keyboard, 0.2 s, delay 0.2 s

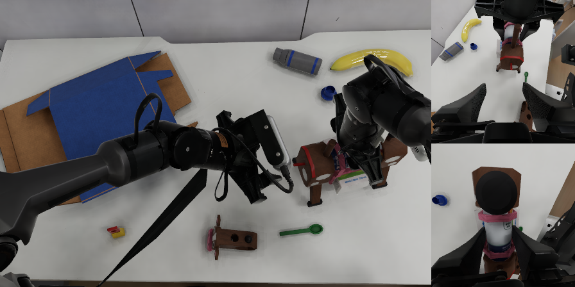R 210 706 283, 11 99 2, 25 -1 -97, 49. L 50 675 260, 61 77 19, 33 -3 -94, 74. Camera 851, -5 92 40, 100 5 0

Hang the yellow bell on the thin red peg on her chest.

R> d15 r3 w8 q8 x44 L> a28 f3 s9 k4 q6 j2 x37
